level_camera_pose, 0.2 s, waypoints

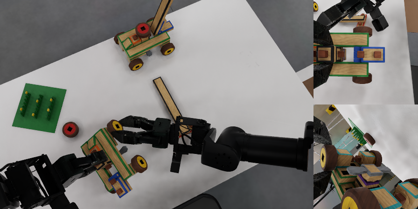R -125 881 215, -99 8 13, -15 -69 -71, 51. L -157 866 114, 48 82 30, -69 57 -45, 31. Camera 1004, 0 95 31, 100 0 0
R469720304401508513485431429051 L461717278548582530431557455031

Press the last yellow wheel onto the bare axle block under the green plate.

R469721304401508514485431429016 L461717278548583530431556455000
